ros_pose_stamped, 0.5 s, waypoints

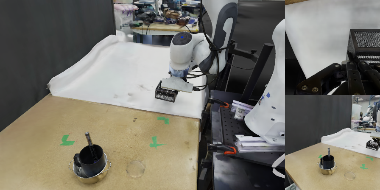R 365 -173 100, 0 -35 -94, 100 -5 2, 4. Camera 324 585 622, 23 -77 -59, -96 -29 0
pose: {position: {x: 0.3651, y: -0.1731, z: 0.1000}, orientation: {x: 0.715, y: 0.676, z: -0.123, w: 0.128}}
gripper: {position: 0.0035}

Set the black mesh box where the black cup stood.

pose: {position: {x: 0.3752, y: 0.0500, z: 0.1086}, orientation: {x: 0.724, y: 0.667, z: -0.128, w: 0.120}}
gripper: {position: 0.0000}
